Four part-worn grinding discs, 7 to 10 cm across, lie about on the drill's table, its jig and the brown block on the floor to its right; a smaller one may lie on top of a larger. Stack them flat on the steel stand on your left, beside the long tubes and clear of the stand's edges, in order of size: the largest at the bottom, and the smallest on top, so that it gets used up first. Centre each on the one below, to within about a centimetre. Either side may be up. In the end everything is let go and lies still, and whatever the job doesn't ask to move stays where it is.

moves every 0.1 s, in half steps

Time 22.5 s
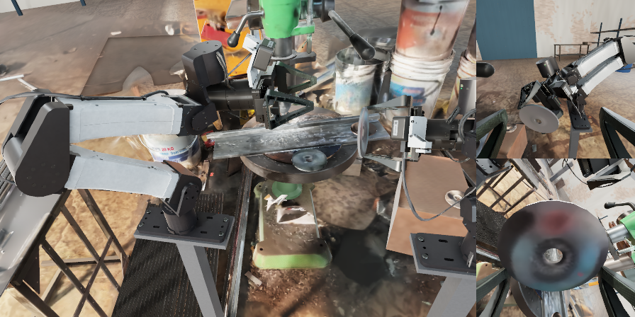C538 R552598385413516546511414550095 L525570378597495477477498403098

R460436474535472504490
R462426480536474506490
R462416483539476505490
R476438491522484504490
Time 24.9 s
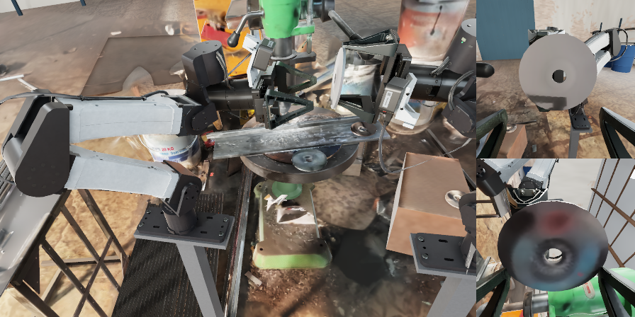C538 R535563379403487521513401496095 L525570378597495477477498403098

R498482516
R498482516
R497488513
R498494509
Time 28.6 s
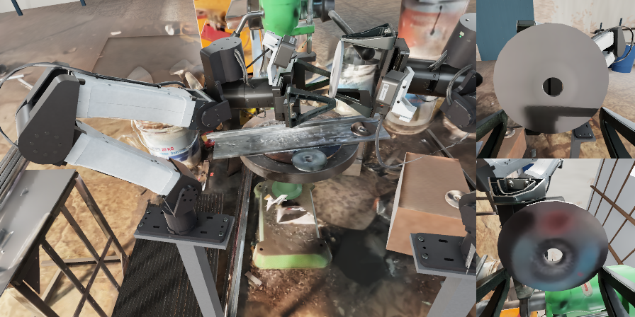C538 R534561381404486523514401496095 L534568377597495477477498403098

L502476501
L500484500
L498490499
L498494499
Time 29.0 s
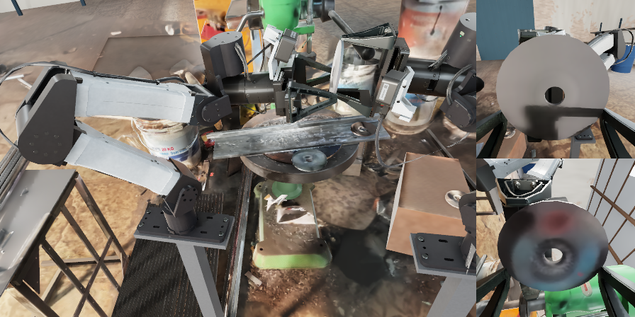C538 R534561381404486523514401496095 L534566377597496477477498403098

L497494500
L498494499
L498494499
L498494499
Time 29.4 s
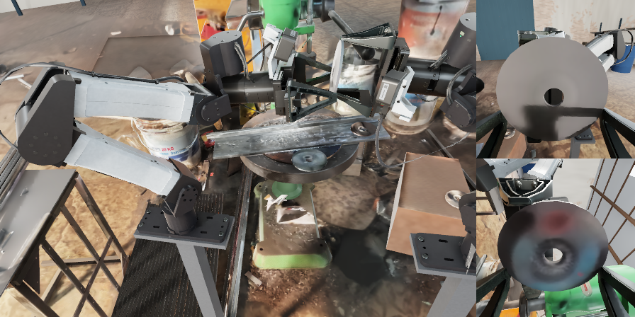C538 R534561381404486523514401496095 L534566377597495477476498403098

hold
hold
hold
hold
L502500501500500500478
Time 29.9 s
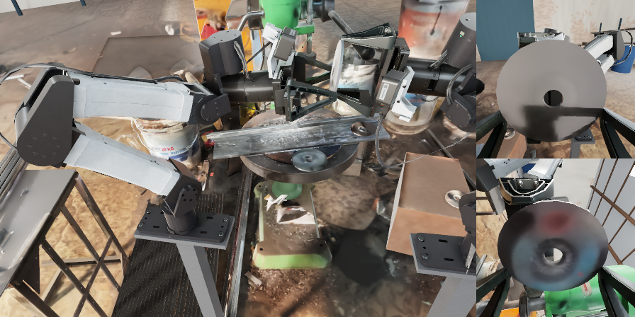C538 R534561381404486523514401496095 L534565376597495476476498403097

L502500501500500500478
L500502503500498500482
L500502503500498500482
L500502503500498500482
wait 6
R500502500500500500514
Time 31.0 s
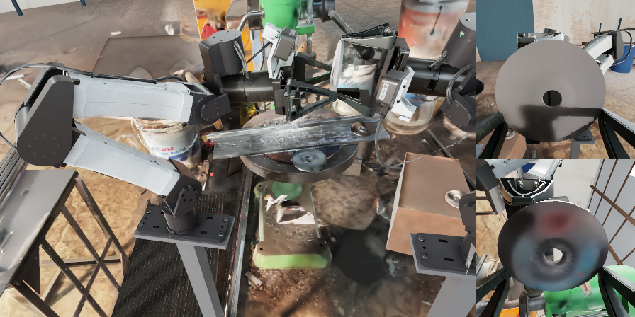C538 R534561381404486523514401496095 L534565376597495476476498403095

hold
hold
hold
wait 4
R520504498 L484500500
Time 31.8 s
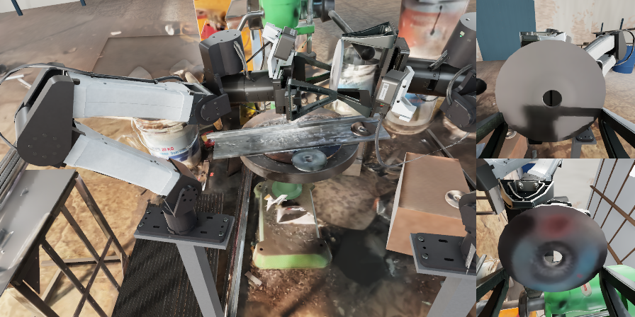C538 R535560381404485523514401496097 L534565377597495478478499403095

R538506494497502500500 L471498505
R554514512486512502500 L448506518496496505490
R560516527476522504500 L435522528491492508490
R546514529478520506500 L446526516491498508490
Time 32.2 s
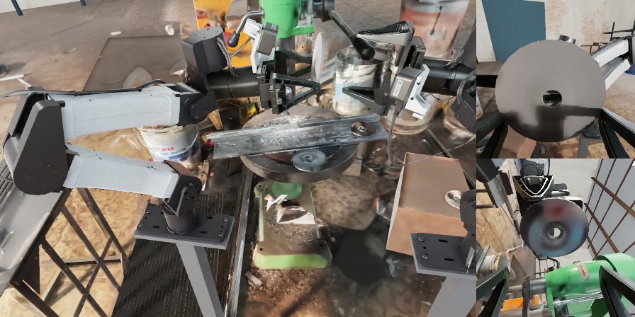C538 R542561384406485530515401498097 L526564383599495487487499401095

R542514533475522506500 L454538517484496510490
R543514539472526506500 L453552527479490514490
R543512539475526506500 L455552528479488514490
R547506544477530507500 L454550530477484513490
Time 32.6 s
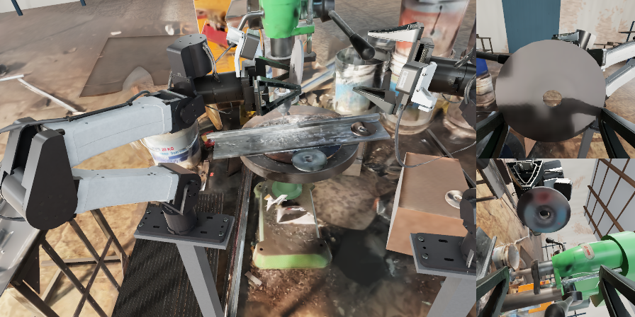C538 R548563388410488542517402509097 L518568390600499500500492400095

R555504550475536509500 L451550533476482511490
R547498544481532508500 L461546528477486510490
R551490545481534508500 L459546526477486507490
R559488548478538508500 L454550530474482507490
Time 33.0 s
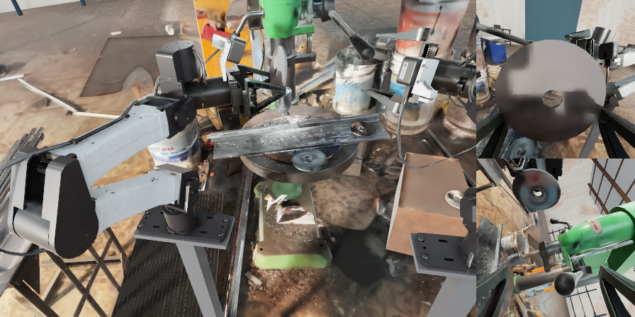C538 R555567395417494556521405521097 L510573397599504516516484403095

R552482541487534507500 L464546520477486507490
R556482542485534509500 L463542522475484506490
R564488545480538510500 L456544527473480505490
R553488536485532509500 L465536518480486502490
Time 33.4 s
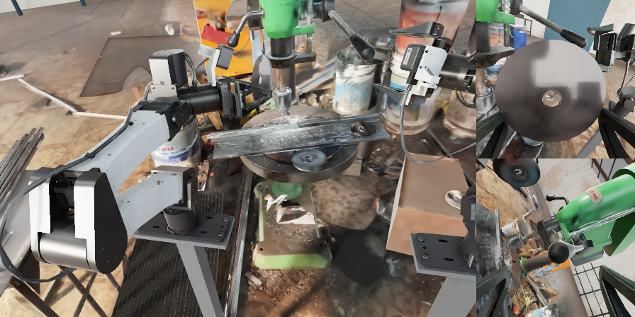C538 R562567400427498568529408528097 L502579404594510531533474409095

R556488536483532509500 L464536517480486502490
R563496542476536511500 L457542522475482503490
R574496548470540512500 L445544531475474503490
R576500552470540512500 L444538532478472503490
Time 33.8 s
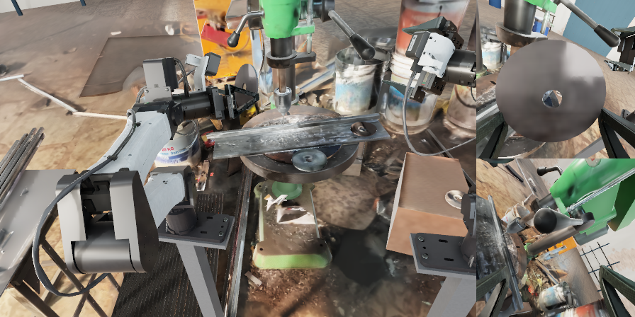C538 R571569406438507578538415537097 L494585410587518546549462422095

R573502552467538512500 L444534532478472503490
R570506553466536514500 L443530531478472503490
R566510555465534513500 L438524533478472503490
R561512558463532512500 L436514536481470505490
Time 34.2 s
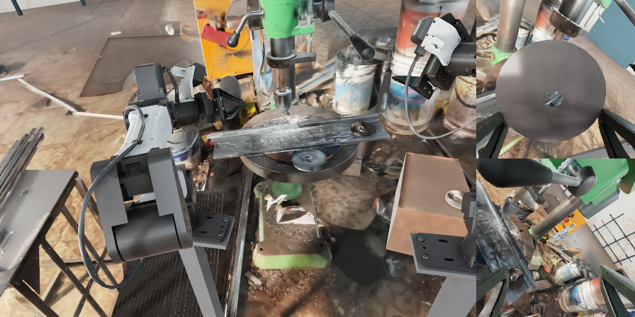C538 R580574414450522584550429549097 L483593417575529559565451442095

R553522565460528509500 L433510534482470506490
R547528570459524506500 L431512533481470508490
R536516551475518503500 L454504523491482505490
R530518549478514498500 L457502519491484505490
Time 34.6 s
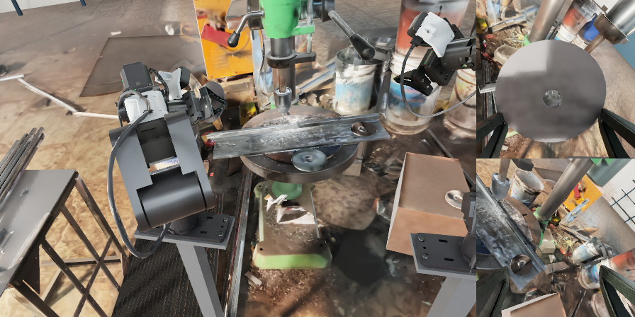C538 R585581424457539581558444558097 L472597421563540567575447461095

R526528551475512496500 L454502517488484503490
R524536557474510495500 L450502519488482503490
R522546556475508493500 L451504517488484503490
R524550554479506488500 L452504516488484503490
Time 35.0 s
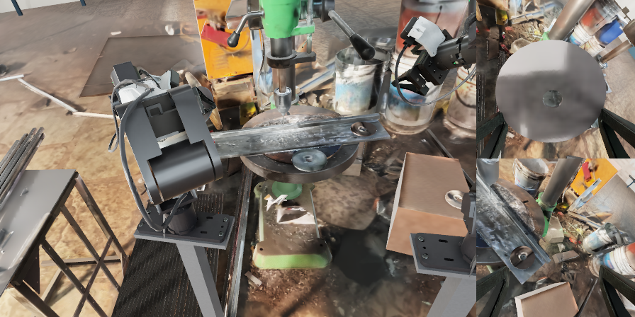C538 R588589432460552575561454565097 L464601424553549570581446477095

R525554555478506486500 L449504516488484503490
R521540542483504486500 L462500513492488501490
R526540538487504485500 L459502511490488503490
R533544539486504482500 L454502510489488501490
